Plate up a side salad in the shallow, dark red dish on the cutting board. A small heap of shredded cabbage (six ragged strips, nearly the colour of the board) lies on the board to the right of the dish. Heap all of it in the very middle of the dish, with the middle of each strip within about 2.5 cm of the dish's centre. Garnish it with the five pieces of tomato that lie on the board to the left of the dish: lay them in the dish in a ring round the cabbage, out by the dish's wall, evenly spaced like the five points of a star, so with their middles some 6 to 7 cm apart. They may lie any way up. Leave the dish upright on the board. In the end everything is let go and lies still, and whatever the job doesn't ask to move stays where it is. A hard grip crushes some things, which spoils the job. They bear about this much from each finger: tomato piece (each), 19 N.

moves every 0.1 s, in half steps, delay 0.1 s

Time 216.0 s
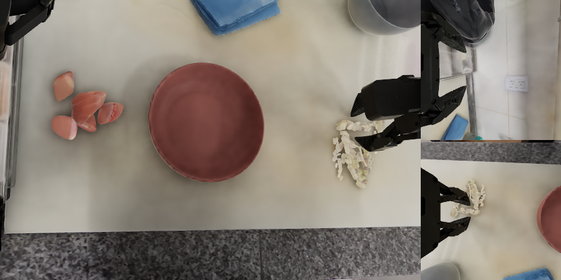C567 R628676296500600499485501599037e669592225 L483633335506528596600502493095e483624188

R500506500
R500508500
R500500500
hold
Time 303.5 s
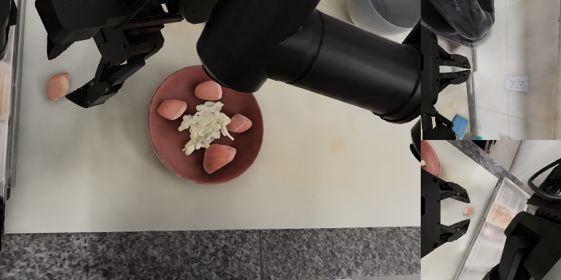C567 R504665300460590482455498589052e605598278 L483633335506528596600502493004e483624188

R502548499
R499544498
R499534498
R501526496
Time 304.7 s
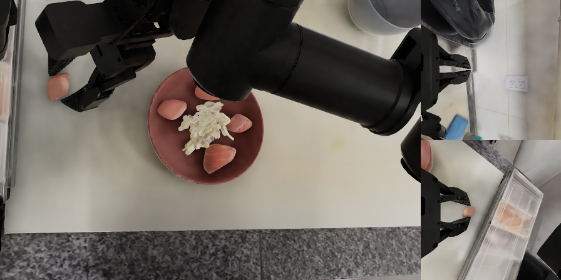C567 R504675300461590482455499589036e604601276 L483633335506528596600502493004e483624188

R500500500500500500490
R501500502500500500490
R501500502500500500490
R501502502500500500490
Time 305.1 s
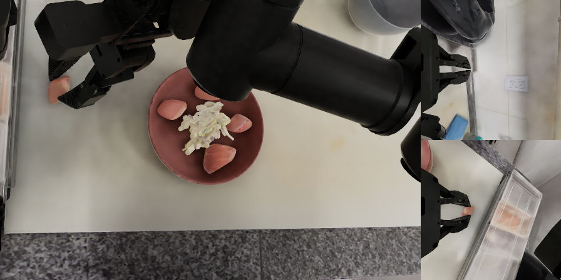C567 R504675299460590481455499589024e604601276 L483633335506528596600502493004e483624188

R501502502500500500490
R502502501500500500490
R502502501502500499490
R502502501502500499495
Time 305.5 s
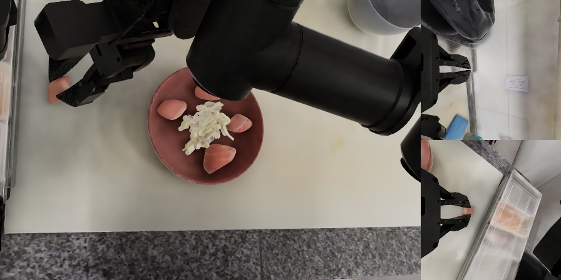C567 R504675299460590481455498589020e604601276 L483633335506528596600502493004e483624188

R502502501500500500495
R502490501500502500495
R502478501500502500505
R498450501
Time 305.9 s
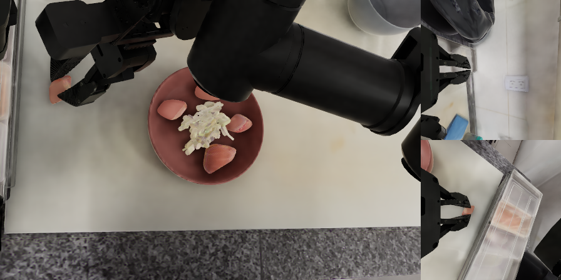C567 R505674299461590482456498590020e604600276 L483633335506528596600502493004e483624188

R496426501
R495428504
R497440503
R498468501e502480516
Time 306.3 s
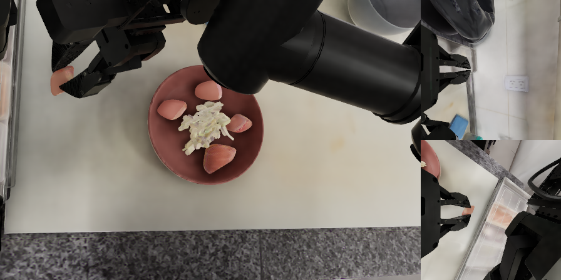C567 R505663299460590482456499590020e605597279 L483633335506528596600502493004e483624188

R496484501e501486510
R501496504
hold
hold
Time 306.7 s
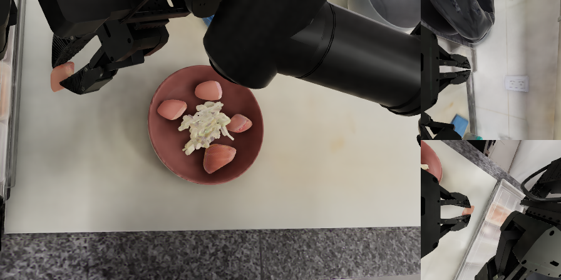C567 R504660300460590482455498590020e607595280 L483633335506528596600502493004e483624188

R498496499
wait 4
R523492487498494499500
R549486476497488497500
R589484463495480497500
R617482449493474496500
R637492446494472493500
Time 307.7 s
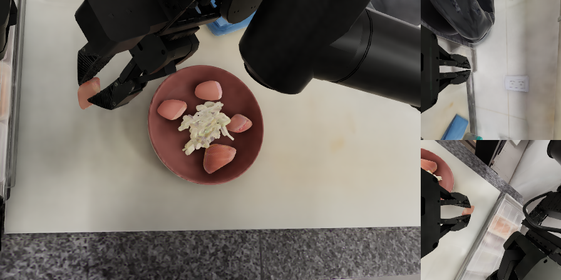C567 R516657292464590474445502583020e616593280 L483633335506528596600502493004e483624188

R638498444494472493500
R625526449494476493500
R611548457494478493500e575504457
R565566472495488495500e536522463
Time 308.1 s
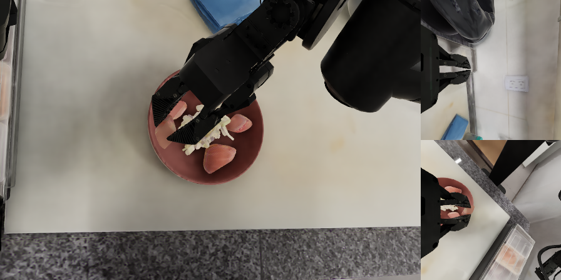C567 R541658282473590465429506570020e636589276 L483633335506528596600502493004e483624188

R523574485
R503558495
R500540494
R499520496500502500514
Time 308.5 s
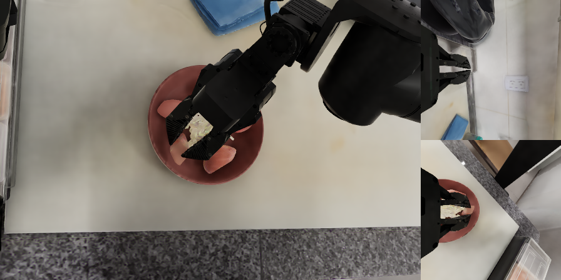C567 R546670280476590463427509568020e639593272 L483633335506528596600502493004e483624188

R501510496499502498514
R499502498500500500511
R499502498500500500505
hold
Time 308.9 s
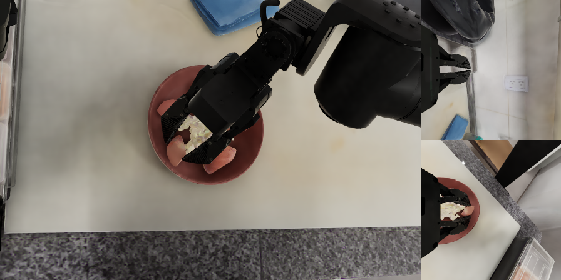C567 R546671280476590463428509568032e639594271 L483633335506528596600502493004e483624188

hold
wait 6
R500472500
R500444500
R519412530509496495537
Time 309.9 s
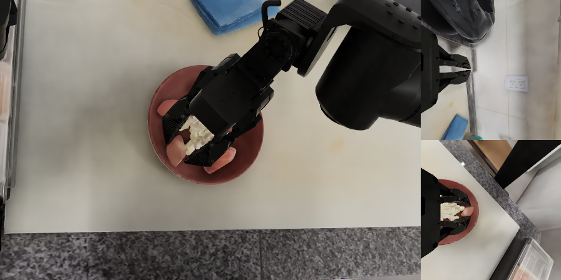C567 R546669279476590462428510569033e640592272 L483633335506528596600502493004e483624188

R541396557518494491537
R565414594529490486529
R584440612536488482512
R594454617540488479500
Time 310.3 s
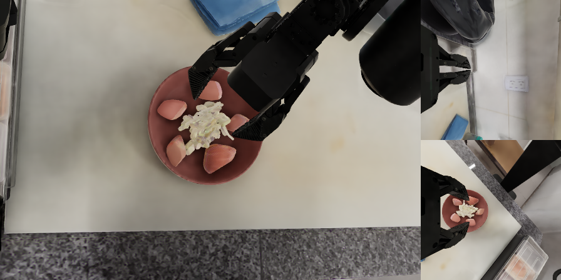C567 R556652291485596474424506565068e644583275 L483633335506528596600502493004e483624188

R591456612538486479500
R571464586529490486500
R553474566522494490500
R530486533511498495500
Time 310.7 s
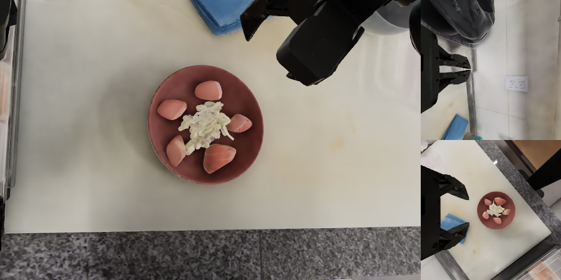C567 R571645310498600497419500559070e650573276 L483633335506528596600502493004e483624188

R511494511
R503498503
hold
hold
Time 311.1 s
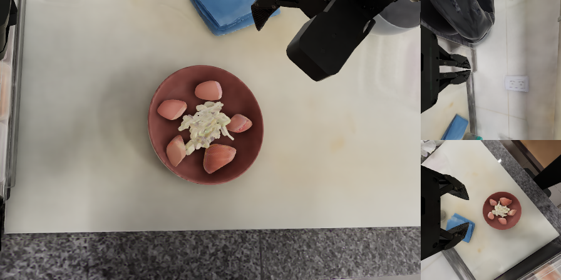C567 R574644313500600500419500559070e651572275 L483633335506528596600502493004e483624188

hold
hold
hold
hold
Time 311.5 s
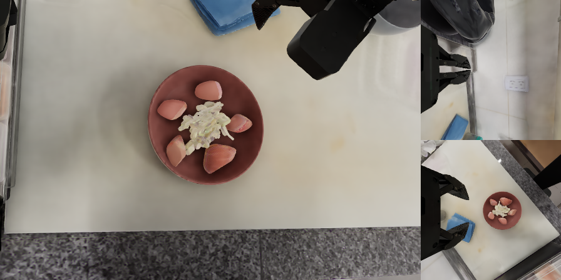C567 R574644313500600500419500559070e651572275 L483633335506528596600502493004e483624188

hold
hold
hold
hold
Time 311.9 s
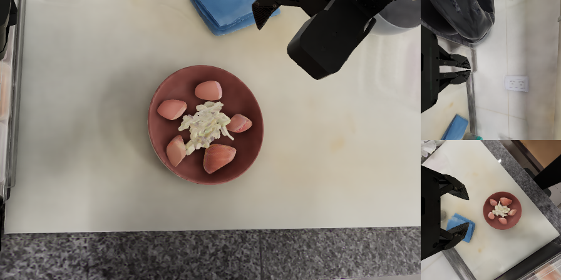C567 R574644313500600500419500559070e651572275 L483633335506528596600502493004e483624188

hold
hold
hold
hold
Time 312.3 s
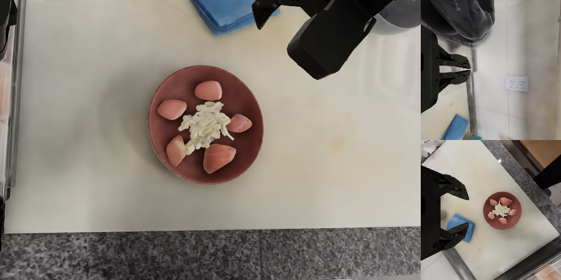C567 R574644313500600500419500559070e651572275 L483633335506528596600502493004e483624188

done
